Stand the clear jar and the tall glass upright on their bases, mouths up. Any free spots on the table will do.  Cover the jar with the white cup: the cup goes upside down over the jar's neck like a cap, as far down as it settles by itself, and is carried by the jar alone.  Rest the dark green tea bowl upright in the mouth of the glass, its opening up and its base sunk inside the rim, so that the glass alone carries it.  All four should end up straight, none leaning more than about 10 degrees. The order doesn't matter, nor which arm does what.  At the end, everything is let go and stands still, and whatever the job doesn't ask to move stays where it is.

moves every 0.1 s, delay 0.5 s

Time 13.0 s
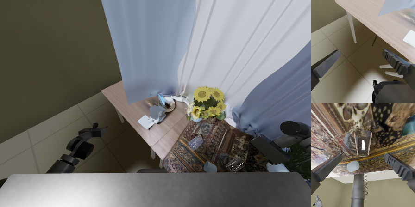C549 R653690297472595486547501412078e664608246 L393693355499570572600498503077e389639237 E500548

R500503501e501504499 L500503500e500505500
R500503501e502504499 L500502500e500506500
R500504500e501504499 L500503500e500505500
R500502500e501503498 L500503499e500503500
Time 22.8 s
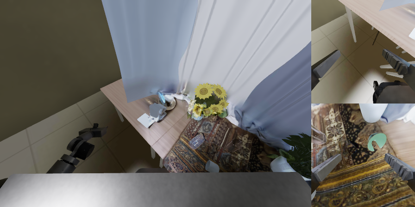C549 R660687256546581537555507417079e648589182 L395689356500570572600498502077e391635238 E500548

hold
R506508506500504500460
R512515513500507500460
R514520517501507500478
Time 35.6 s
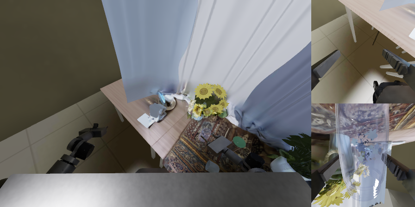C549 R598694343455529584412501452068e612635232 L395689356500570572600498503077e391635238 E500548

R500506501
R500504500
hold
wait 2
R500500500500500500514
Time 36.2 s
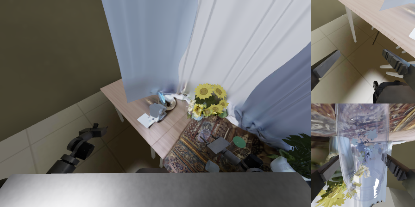C549 R598697343455527585412499453068e611635234 L395689356500570572600498503077e391635238 E500548

R500500499500500500511
R505498490500500500506
R510495482
R515491470498500502500
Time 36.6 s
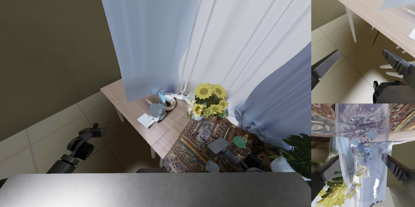C549 R598697343455527585412499453068e611635235 L395689356500570572600498503077e391635238 E500548

R519488461496501504500
R516489462487504513500
R510489467478506521500
R506489474477506522500
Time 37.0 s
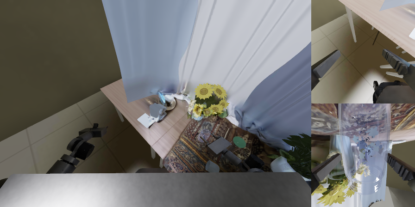C549 R599696342455527585412500453079e612635232 L395689356500570572600498503077e391635238 E500548

R504491476477507522500
R504493477476509521500
R504492477477510520500e528482478
R504492478476511520500e529481481
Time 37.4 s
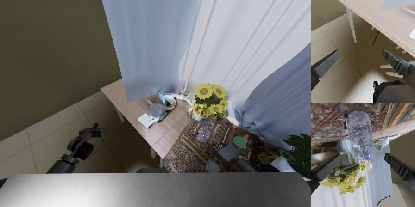C549 R606690327454531583412478459079e616632218 L395689356500570572600498503077e391635238 E500548

R505494477475512520500
R504494478475513519500
R504496477473514519500
R504496476472516519500
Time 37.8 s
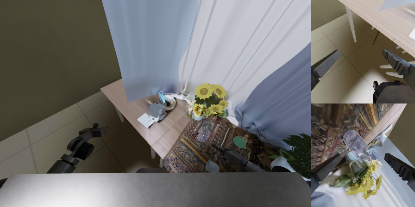C549 R608686317450543575424437486079e625626207 L395689356500570572600498503077e391635238 E500548

R505498475472517518500
R505500475472519517500
R504501476472520516500
R504502476472521515500
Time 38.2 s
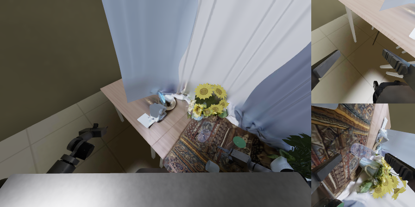C549 R609683308449555566450418529079e635619200 L395689356500570572600498503077e391635238 E500548

R504503476472521514500
R503504476472522512500
R503505476472523511500
R496514484477520509500
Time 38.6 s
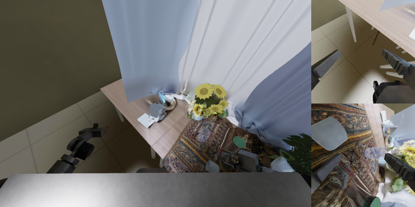C549 R611682297448566554487432572079e640614197 L395689356500570572600498503077e391635238 E500548

R490523492482516506500
R488521499490508503500
R489516505
R494509504
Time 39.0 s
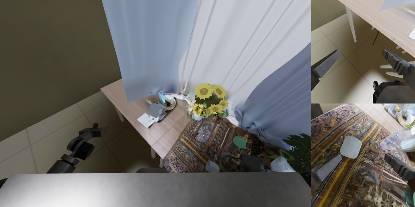C549 R612684287448576540528471591079e641613196 L395689356500570572600498503077e391635238 E500548

R498502502
hold
hold
hold
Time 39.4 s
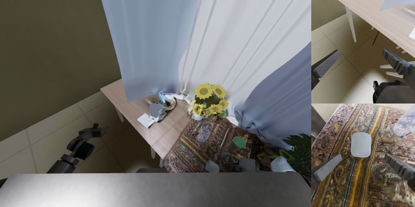C549 R609692283449580532546494588079e638616198 L395689356500570572600498503077e391635238 E500548

R494509500501501501500
R489518501501503502500
R486521504500503502500
R484523506500502502500
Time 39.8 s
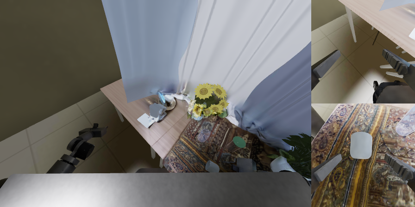C549 R608693284449580531546495588079e636618199 L395689356500570572600498503077e391635238 E500548

R485521508
R487519508
R490514507
R492511505
R496506503
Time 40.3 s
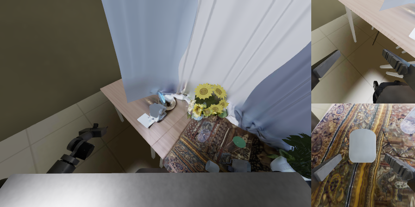C549 R604701285449579534550495587079e633620200 L395689356500570572600498503077e391635238 E500548

hold
hold
hold
R500500500500500500460
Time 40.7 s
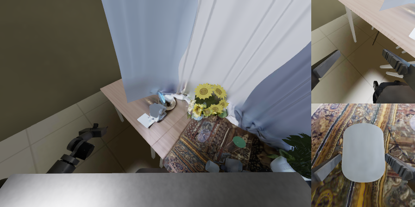C549 R599708287448578534550495586079e628624204 L395689356500570572600498503077e391635238 E500548

R500500500500500500460
R500500500500500500460
R500500500500500500460
R500501500500500500460
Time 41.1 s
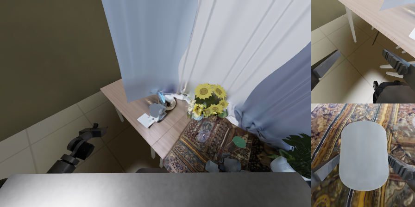C549 R598709288448578534550496586079e628624205 L395689356500570572600498503077e391635238 E500548

R500487500
R500473500
R500460506505496497490
R500451509509492494490
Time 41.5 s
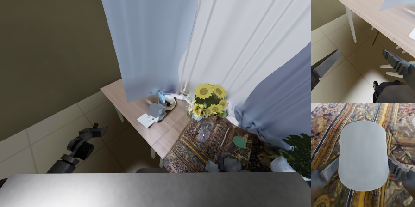C549 R598709288448578534550496586068e628624205 L395689356500570572600498503077e391635238 E500548

R500458520517485486490
R501469529524479480490
R501479531525478478490
R501484531524479478490
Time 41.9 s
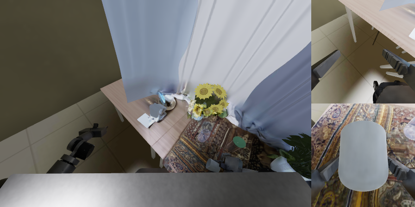C549 R597700290448578536549493587068e629623203 L395689356500570572600498503077e391635238 E500548

R500485532523479476490
R500486532522479474490
R500486532521479473490
R501485531520480472490
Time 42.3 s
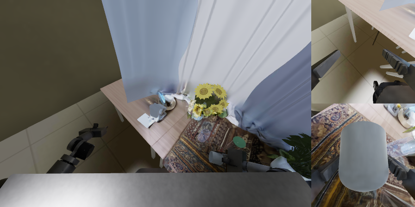C549 R597684299456577546521459589068e631621201 L395689356500570572600498503077e391635238 E500548

R500485531518480471490
R501485532517481469490
R501485533516482468490e491510518
R500485532515482468490
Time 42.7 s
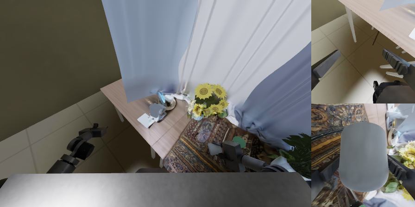C549 R598678312468574559472433569068e631622204 L395689356500570572600498503077e391635238 E500548

R500484532513483467490
R500486532512484465490
R500501527510487471490
R501516522507490476490e487506511
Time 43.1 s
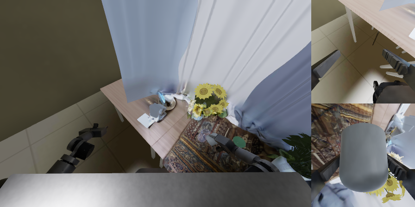C549 R598671326481568571425443534068e630625211 L395689356500570572600498503077e391635238 E500548

R500519512504495487490e485505503
R500521502
R499511500
R499502500
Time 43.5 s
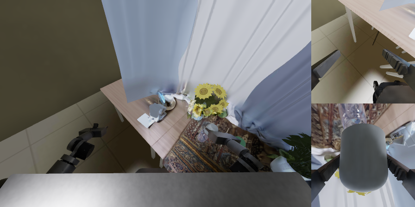C549 R598666340493559580401484504068e628628221 L395689356500570572600498503077e391635238 E500548

hold
hold
hold
hold
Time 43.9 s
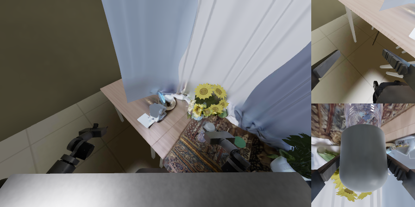C549 R598673344498556583400501497068e624630223 L395689356500570572600498503077e391635238 E500548

R501507500501500500490
R502514499502500500490
R501515499
R500512499
R500510500
R500511500
R500507499
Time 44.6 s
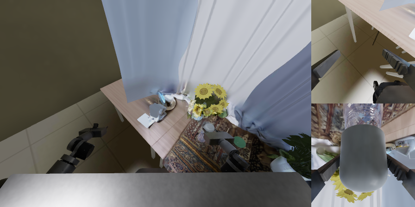C549 R598675344498555584400501497068e623630222 L395689356500570572600498503077e391635238 E500548

hold
hold
hold
R500501500505500500490
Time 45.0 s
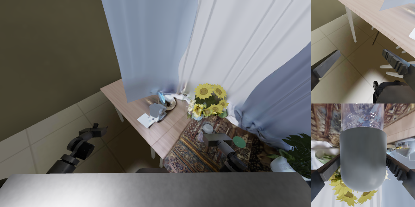C549 R598680344497554584400500497069e621631221 L395689356500570572600498503077e391635238 E500548

R500501500509499500490
R499502499508499499490
R499500499507500499490
R497500499505499500490
R497501499504499499490
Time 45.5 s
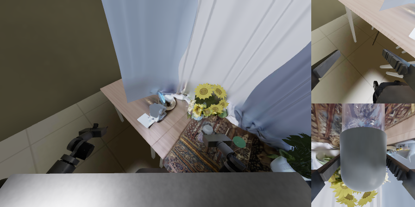C549 R599681344498553585400501497069e618631220 L395689356500570572600498503077e391635238 E500548

R497500500503500500490e454497506
R499500500503500502490e475497505
hold
hold
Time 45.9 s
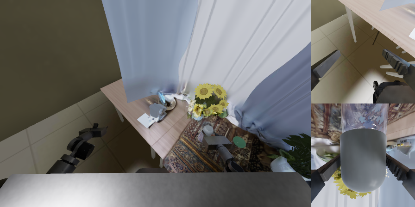C549 R599682343497543590400501497069e602631215 L395689356500570572600498503077e391635238 E500548

hold
hold
hold
hold
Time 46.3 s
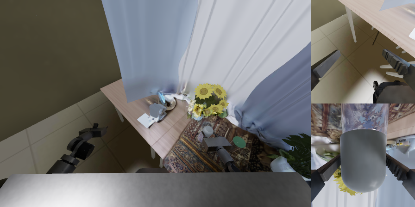C549 R599682343497539592400501496069e586631216 L395689356500570572600498503077e391635238 E500548

hold
hold
hold
R500500500500501500514
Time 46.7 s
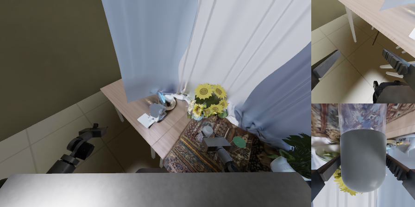C549 R598682343496539592400500496069e585630216 L395689356500570572600498503077e391635238 E500548

R500500499500500500510
R500497491500500500506
R501494483
R501490473e508491470
R501486465e509487463
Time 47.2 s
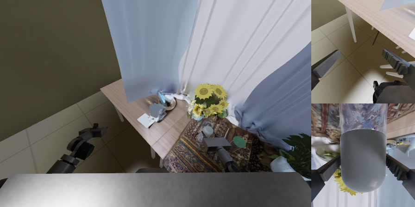C549 R598682343497539592400501496070e585630216 L395689356500570572600498503077e391635238 E500548

R500490471
R500495478
R500497489
hold
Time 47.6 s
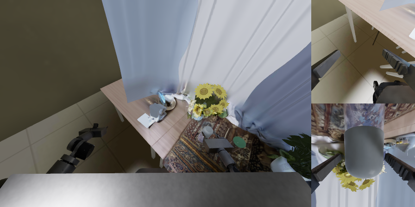C549 R598679339497538593400501496079e585629212 L395689356500570572600498503077e391635238 E500548

hold
hold
hold
hold
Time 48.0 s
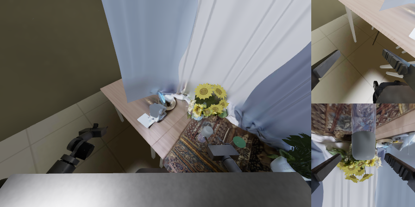C549 R599675328497538592400501496079e586624201 L395689356500570572600498503077e391635238 E500548

hold
hold
hold
hold
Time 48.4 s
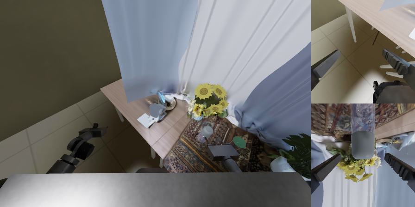C549 R599675328497538592400501496079e586624200 L395689356500570572600498503077e391635238 E500548

hold
hold
hold
hold
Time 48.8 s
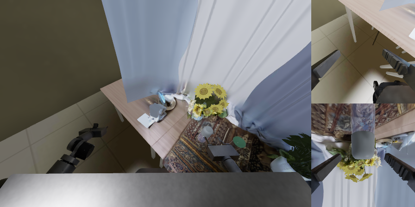C549 R599675328497538592400501496079e586624200 L395689356500570572600498503077e391635238 E500548

hold
hold
hold
hold
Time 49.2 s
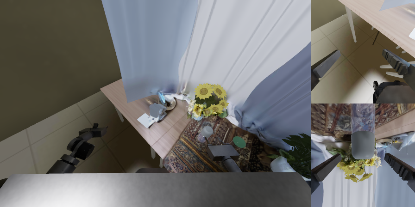C549 R599675328497538592400501496079e586624200 L395689356500570572600498503077e391635238 E500548

done
